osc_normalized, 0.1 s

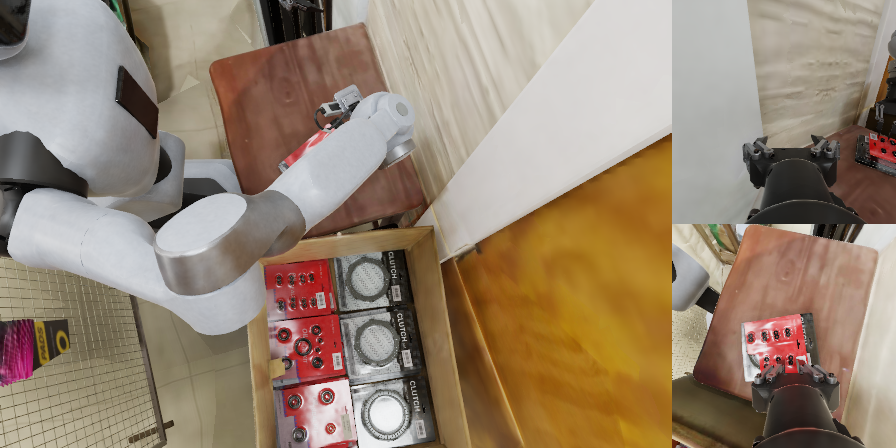R 453 -15 58, -14 17 -98, 84 54 -3, 23. L 418 331 154, 92 -26 -30, -27 -96 1, 90. Camera 422 -354 976, 0 22 -98, 100 -2 0

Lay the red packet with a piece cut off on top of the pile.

[0.000, 0.002, 0.008, 0.000, 0.000, 0.000, 0.47, 0.000, 0.000, 0.000, 0.000, 0.000, 0.000, -1.00]
